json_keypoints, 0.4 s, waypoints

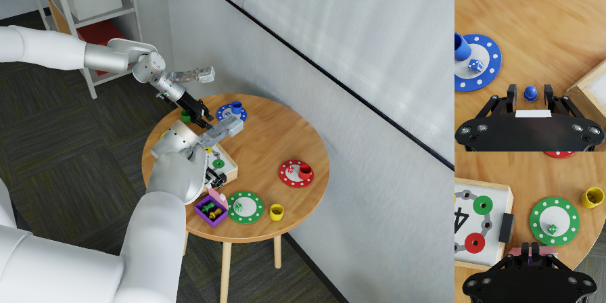R 514 -109 127, 45 10 -89, 20 -98 -1, 3. L 629 154 64, 53 -37 -77, -57 -82 0, 32. Camera 223 -614 911, 35 56 -75, 86 -51 2
{"right": {"points": [459.8, -120.3, 233.0, 511.9, -97.2, 126.7, 516.5, -119.9, 126.6]}, "left": {"points": [565.5, 197.9, 155.8, 613.9, 132.1, 64.1, 643.7, 175.1, 63.9]}}

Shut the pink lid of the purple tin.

{"right": {"points": [471.9, -117.8, 226.2, 519.4, -97.0, 117.4, 523.6, -119.4, 117.3]}, "left": {"points": [565.7, 198.5, 155.3, 612.9, 131.5, 63.7, 644.0, 175.1, 63.4]}}
